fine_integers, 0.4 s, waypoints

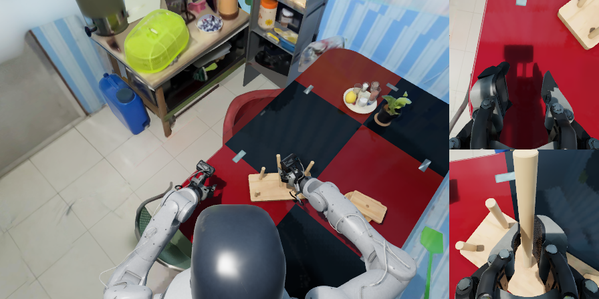R 563 -230 152, 69 54 -48, 61 -79 -1, 14. L 472 74 175, 62 -39 -68, -54 -84 -1, 36. Camera 21 13 1300, 48 0 -88, 2 -100 1
56321,-23025,15187,-23217,-7867,-13633,1412,47238,7401,17503,25842,-7578,11318,3598

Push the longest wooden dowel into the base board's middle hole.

56294,-22899,13846,-23235,-7894,-13589,0,47239,7400,17504,25827,-7585,11329,3587
